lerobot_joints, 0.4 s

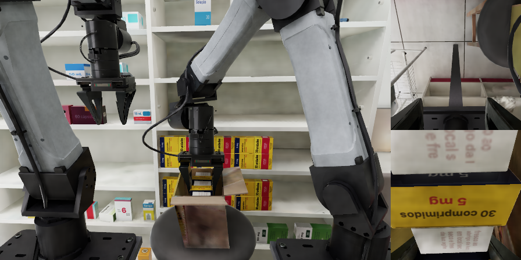R joints 44 110 67 -56 -8 44, 195 11 107, -21 -1 -98, -1 -100 1, 49. L joints 0 73 70 -85 0 0, 200 210 277, 3 1 -100, 0 -100 -1, 54. Camera -278 -8 368, 97 6 -24, 6 -100 -1
{"right_j1.pos": 43.8, "right_j2.pos": 110.1, "right_j3.pos": 67.1, "right_j4.pos": -56.1, "right_j5.pos": -8.2, "right_j6.pos": 43.7, "right_grip.pos": 50, "left_j1.pos": -0.1, "left_j2.pos": 73.4, "left_j3.pos": 70.1, "left_j4.pos": -84.8, "left_j5.pos": -0.3, "left_j6.pos": 0.0, "left_grip.pos": 55}

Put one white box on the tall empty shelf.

{"right_j1.pos": 43.9, "right_j2.pos": 103.4, "right_j3.pos": 78.4, "right_j4.pos": -76.1, "right_j5.pos": -8.2, "right_j6.pos": 43.7, "right_grip.pos": 48, "left_j1.pos": -0.1, "left_j2.pos": 73.4, "left_j3.pos": 70.1, "left_j4.pos": -84.8, "left_j5.pos": -0.3, "left_j6.pos": 0.0, "left_grip.pos": 56}
